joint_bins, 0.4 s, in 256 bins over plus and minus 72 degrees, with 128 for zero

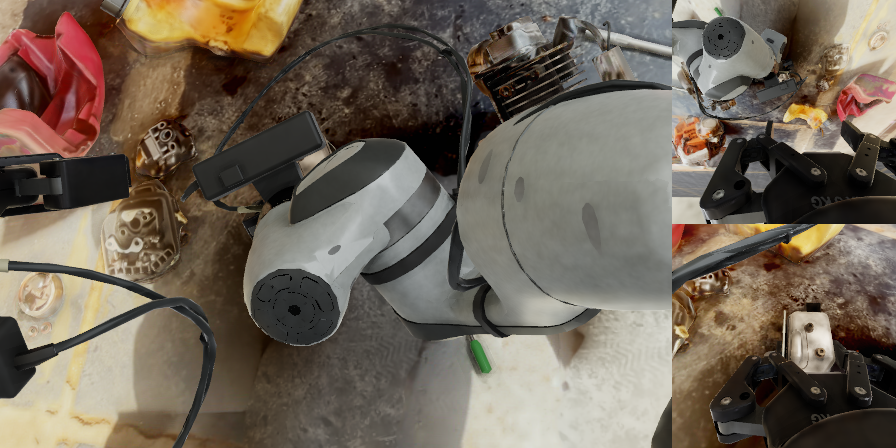R joints 37 56 20 -85 -96 151 -76, 497 323 23, 62 26 -74, 41 -91 3, 66. L joints 3 -62 8 -160 5 125 6, 349 362 400, 45 1 -89, -2 100 0, 88. Camera 153 19 855, 31 29 -90, 8 -96 -28

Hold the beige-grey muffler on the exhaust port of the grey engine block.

127 103 126 106 115 129 135 78 119 153 136 143 111 121 122 255
